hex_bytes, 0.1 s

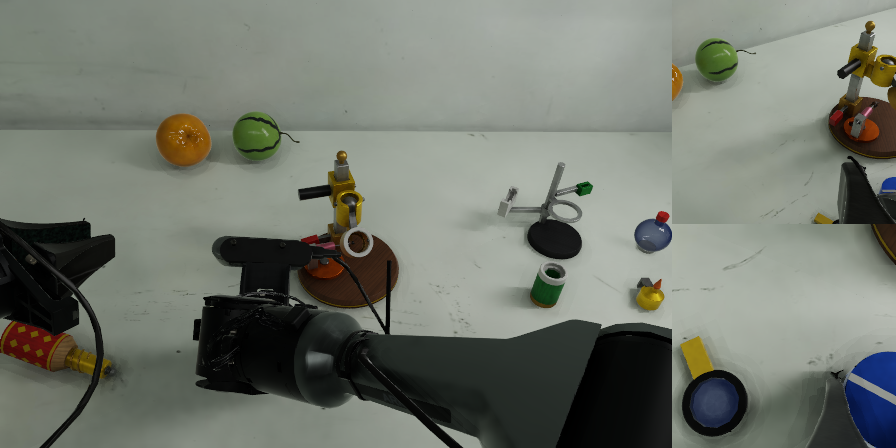R -56 501 381, 4 77 64, 100 -1 -5, 37. L -200 327 334, 53 31 79, 83 -1 -55, 25. Camera 527, 1 67 74, 100 -1 0

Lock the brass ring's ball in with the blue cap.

8DA84A78D83379D77FFFF800800800800800800C1A
